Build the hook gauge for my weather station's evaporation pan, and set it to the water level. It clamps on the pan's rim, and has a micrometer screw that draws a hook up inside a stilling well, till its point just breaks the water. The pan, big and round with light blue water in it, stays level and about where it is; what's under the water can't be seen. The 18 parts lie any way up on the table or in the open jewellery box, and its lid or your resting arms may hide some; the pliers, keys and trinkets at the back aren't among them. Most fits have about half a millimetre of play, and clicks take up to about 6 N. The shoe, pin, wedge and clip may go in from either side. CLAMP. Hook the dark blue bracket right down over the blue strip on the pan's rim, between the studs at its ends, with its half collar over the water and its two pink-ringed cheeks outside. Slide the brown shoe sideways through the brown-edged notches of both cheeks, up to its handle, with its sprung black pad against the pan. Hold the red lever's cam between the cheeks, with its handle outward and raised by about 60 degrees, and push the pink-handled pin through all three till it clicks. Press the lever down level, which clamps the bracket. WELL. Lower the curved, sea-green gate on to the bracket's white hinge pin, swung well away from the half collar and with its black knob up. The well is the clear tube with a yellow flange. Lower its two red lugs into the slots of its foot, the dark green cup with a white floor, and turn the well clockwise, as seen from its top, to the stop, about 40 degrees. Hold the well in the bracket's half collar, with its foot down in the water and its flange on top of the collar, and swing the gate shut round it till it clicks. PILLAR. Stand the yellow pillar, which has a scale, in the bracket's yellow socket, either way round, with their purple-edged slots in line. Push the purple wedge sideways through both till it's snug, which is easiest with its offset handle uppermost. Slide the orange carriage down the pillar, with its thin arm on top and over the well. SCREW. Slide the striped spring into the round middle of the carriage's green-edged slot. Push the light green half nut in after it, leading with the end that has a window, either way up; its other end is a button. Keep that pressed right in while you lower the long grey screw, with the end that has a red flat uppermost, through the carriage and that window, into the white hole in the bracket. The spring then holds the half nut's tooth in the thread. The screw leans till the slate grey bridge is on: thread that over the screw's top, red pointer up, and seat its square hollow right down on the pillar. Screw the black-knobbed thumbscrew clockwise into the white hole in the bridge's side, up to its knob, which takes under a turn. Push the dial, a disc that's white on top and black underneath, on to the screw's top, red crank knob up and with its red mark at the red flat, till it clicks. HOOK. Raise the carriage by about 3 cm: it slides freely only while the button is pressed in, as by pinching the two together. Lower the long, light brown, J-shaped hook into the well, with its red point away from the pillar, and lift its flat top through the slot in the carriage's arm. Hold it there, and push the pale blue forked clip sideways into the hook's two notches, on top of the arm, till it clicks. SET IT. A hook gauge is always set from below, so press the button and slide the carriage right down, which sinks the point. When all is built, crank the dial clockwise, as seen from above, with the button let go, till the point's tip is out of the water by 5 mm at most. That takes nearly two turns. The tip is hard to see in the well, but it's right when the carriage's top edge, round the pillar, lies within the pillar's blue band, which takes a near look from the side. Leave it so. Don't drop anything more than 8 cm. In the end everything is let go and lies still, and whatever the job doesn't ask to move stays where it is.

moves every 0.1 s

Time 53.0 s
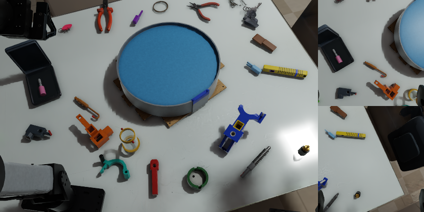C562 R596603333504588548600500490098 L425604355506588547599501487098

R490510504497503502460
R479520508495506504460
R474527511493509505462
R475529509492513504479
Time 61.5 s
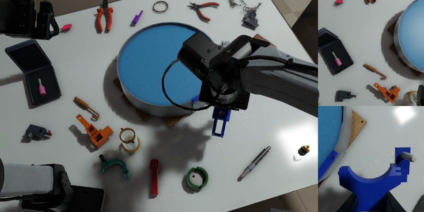C562 R528651338513594532597494477026 L429605356506587549599502484098

R480487518496479500490 L533506504512498505500
R481487517496480500490 L531503500514494503500
R481487518497479500490 L530502501516492501500
R481487517498481500490 L525502501514492499500
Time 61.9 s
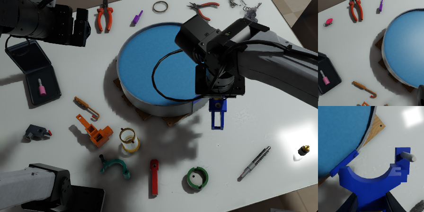C562 R524648342507595529600494495026 L442607358506579561598507481098

R481487517498480500490 L525503499514491496500
R481487518498479501490 L528502498515491494500
R483489517499482501490 L523501496513492494500
R483489517499480501490 L522501494513491491500
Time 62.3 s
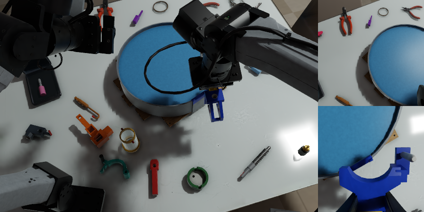C562 R520644345500596527599496514026 L455609358509569572598504483098

R481488517499478501490 L525501493514492489500
R483490516500482501490 L520500493511493490500
R483490516501480502490 L519501491510493488500
R482490516500478502490 L523501489512493485500
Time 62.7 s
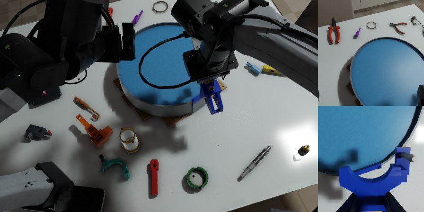C562 R515641349493597525594498535026 L467610356516555582599493485098

R485492515500482502490 L517501490509494488500
R483496516501480502490 L516502488508493486500
R482498516501478502490 L521502486509494483500
R485499514501483501490 L514502488507495487500
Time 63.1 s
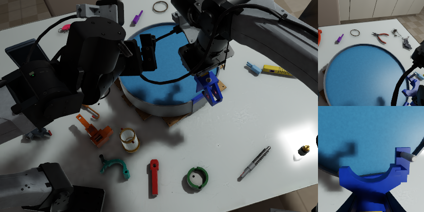C562 R512639352486596522586500552026 L477611351524545586597480484098

R488511511500487501490 L512504486505494486500
R490522509500491500490 L516503484506495482500
R491527508500494500490 L522506477506496478500
R496532503497497498490 L520509476504496477500
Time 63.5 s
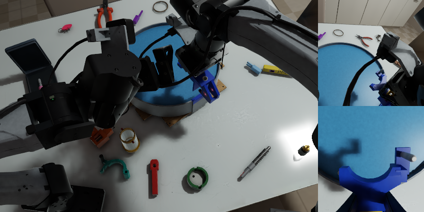C562 R509643355483596523581501559026 L486613344533534588591462481098

R498523502497498498490 L517511476502496476500
R498514503 L515511476501496476500
R497509504 L515514475499496476500
R497508504 L515517475498496476500
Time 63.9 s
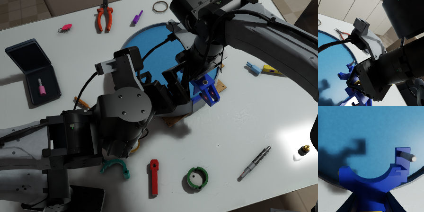C562 R509646354483596521580501560026 L495616335542522588576439479098

R497508504 L516524477496497478500
R498507503 L515528478494497479500
R498503502 L508521486495497486500
R498499502 L509524491495496488500
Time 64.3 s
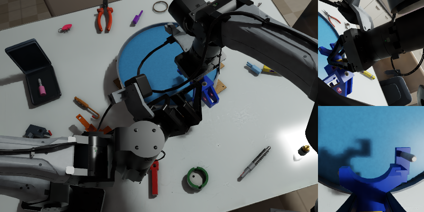C562 R509649355484597519580501560026 L502624328547518587564425481098

R499497502 L514526494495496488500
R499497502 L518534493494498490500
R499497502 L517537501494498495500
R499497502 L516536508495497497500
